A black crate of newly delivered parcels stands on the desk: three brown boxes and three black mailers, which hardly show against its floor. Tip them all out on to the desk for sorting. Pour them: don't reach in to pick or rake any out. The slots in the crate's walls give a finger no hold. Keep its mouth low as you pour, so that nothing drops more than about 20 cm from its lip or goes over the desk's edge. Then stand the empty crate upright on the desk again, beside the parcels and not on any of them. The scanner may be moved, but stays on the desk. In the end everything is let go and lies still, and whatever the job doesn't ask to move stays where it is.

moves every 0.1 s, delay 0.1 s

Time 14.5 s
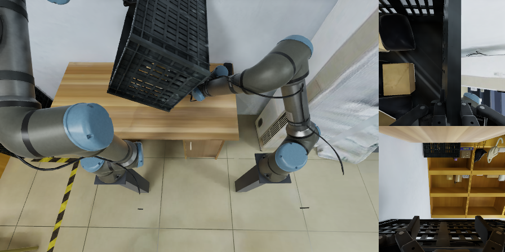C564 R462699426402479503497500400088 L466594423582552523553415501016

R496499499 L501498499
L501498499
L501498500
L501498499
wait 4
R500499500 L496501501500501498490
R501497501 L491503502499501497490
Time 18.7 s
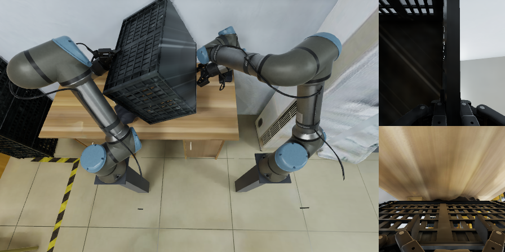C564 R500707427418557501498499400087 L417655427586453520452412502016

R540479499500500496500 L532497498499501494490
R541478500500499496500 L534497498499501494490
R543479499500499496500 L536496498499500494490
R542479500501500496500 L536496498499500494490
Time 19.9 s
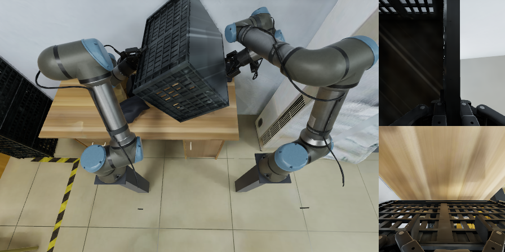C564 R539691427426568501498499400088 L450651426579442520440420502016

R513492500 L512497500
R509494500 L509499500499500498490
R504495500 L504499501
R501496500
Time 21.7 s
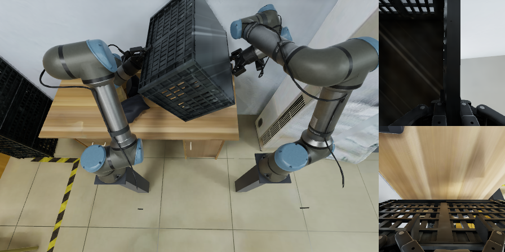C564 R544689427426568501498500400088 L454649426579442520440420502016

R473496501501500510500 L489467500500500509490
R463495501501499514500 L487457500500500512490
R459494501501499516500 L486453500500500514490
R453494501501499517500 L485450501500500515490
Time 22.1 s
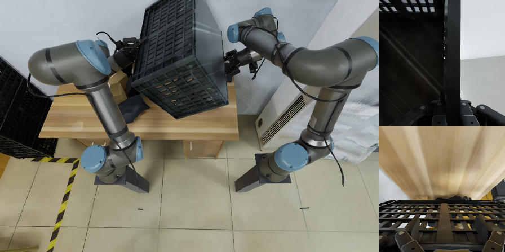C564 R534688427418558502498500400088 L450637426586453520451413502016

R450496500500500518500 L485450501500500516490
R448498501501500517500 L485455500500501515490
R447501501501500517500 L485460500500501516490
R449509501501499517500 L489466500500501515490
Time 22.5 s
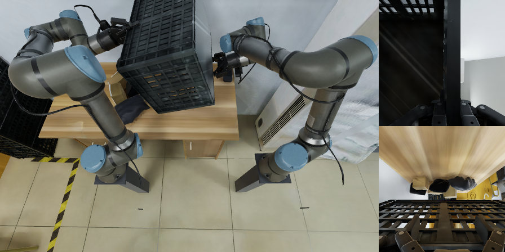C564 R516687428408539502498500400088 L445620426594472520471404502016

R450514501500499518500 L493467499500500516490
R463519500500501516500 L502471498500500516490
R473521500500502515500 L508472497500501517490
R497516498500504510500 L518478496500501518490
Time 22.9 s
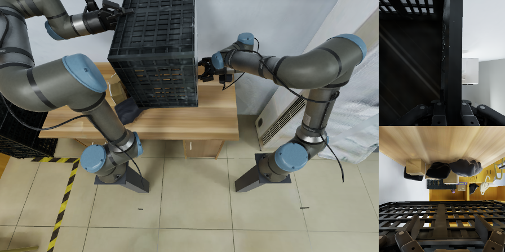C564 R499693427401516503497500400088 L444607427598495520494400501016

R511510497499504506500 L524481495500501519490
R529504495498506499500 L528487494500501520490
R537500496498506497500 L528491494499501520490
R545497495498506493500 L529499493499500520490
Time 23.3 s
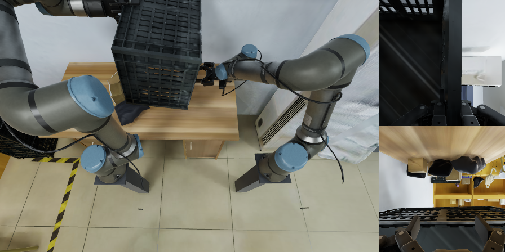C564 R506696426401513509491498400088 L453602425596519519520402501016

R546496496498505492500 L530503493500500520490
R552494496498506489500 L532512493500500521490
R557494496498506487500 L533516493500500521490
R562493496498506485500 L535524493499500521490
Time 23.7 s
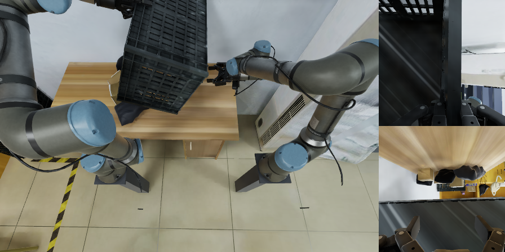C564 R522694424404524514485497401088 L463603423589541520541409500016

R562492496498506485500 L536526493500500521490
R557492497498505486500 L538532494500500521490
R552492497498505487500 L538535495500500520490
R543493499499504489500 L542542496500500520490
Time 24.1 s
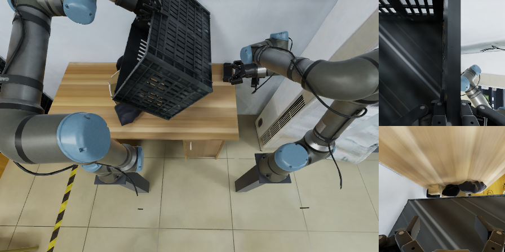C564 R546691423412544520477498403088 L478614421574565520566425501016

R538494498499504491500 L544546496501500520490
R532495499499503492500 L550550497501500520490
R531495499499503492500 L551554497500500520490
R526496500499502493500 L553556499500500519490
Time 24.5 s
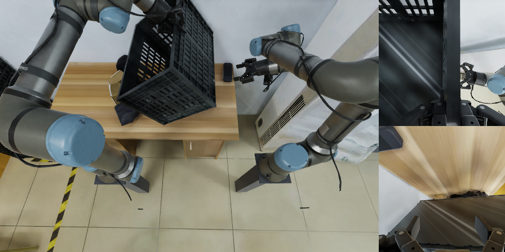C564 R557690422418553523473499404088 L494629420558579520581441500016

R522497499500502495500 L553555499501499518490
R513498500 L549553500501499517490
R507500500 L546550500501500516490
R503500501 L540547501501500515490
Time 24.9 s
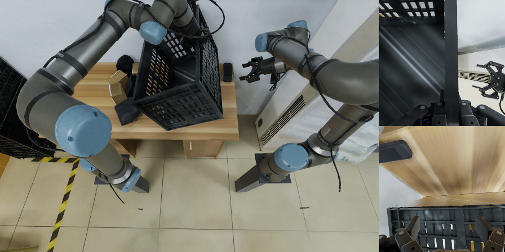C564 R564689422422557524471500404088 L515650419537591520593462500016

L539545500501500514490
L535543500501499514490
L533542500501500514490
L528539500501500513490
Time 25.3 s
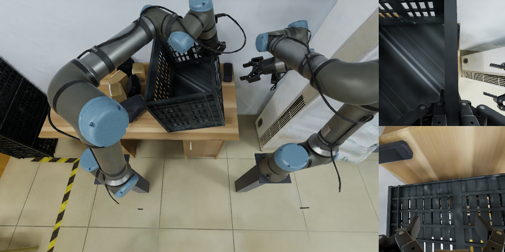C564 R565689422422557524471500404088 L529666419521596521598478500016

L526536500501500512490
L521531500500500511490
L519528500500500510490
L515524501500500509490
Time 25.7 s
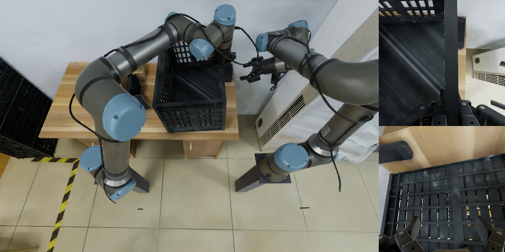C564 R565689422422557524471500404088 L537676419510597521599490500016

L513523501501500508490
L509518501501500507490
L506514500500500505490
L503508501500500503490
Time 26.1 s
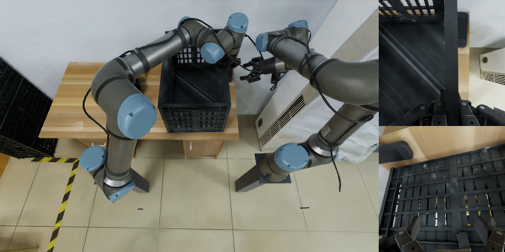C564 R565689422422557524471500404088 L542683419501598521600499500016

L500505501
L499503501
L498503501
L498503501
L498503501
L498502501
L498502501
L499502501
L499502501
L499502501
L499502501
L499502501
hold
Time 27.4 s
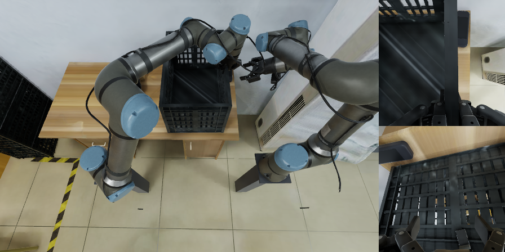C564 R565689422422557524471500404088 L542684419501598521600500500016

hold
hold
L499501500500500500540
L500501500500500500540
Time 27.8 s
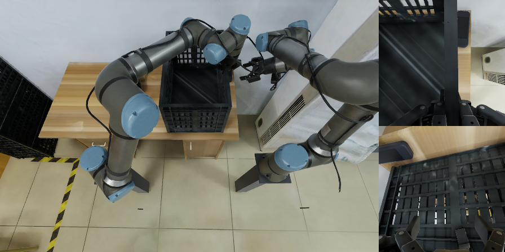C564 R565689422422557524471500404088 L542684419500598521600500500016

L500500499500500500540
L500498499500499500531
L499490494502499500519
L500481490505500500506
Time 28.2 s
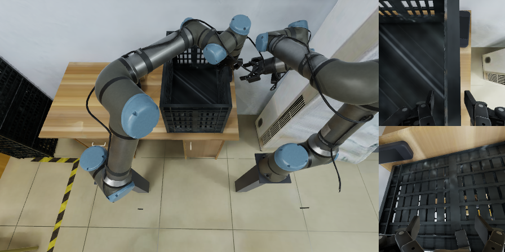C564 R565689422422557524471500404088 L542684419500598521600500500054

L500467483508500500500
L500458481509500500500
L498455481509500499500
L496458483507500499500
